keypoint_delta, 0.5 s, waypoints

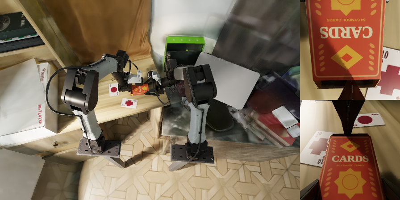R -12 802 486, -91 41 -10, -10 3 99, 62. L -104 801 475, 29 96 -3, 9 -6 -99, 0. Camera 848, 1 89 46, 100 -1 0

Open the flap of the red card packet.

R500500500498500522502498478 L491518500506498502506498502
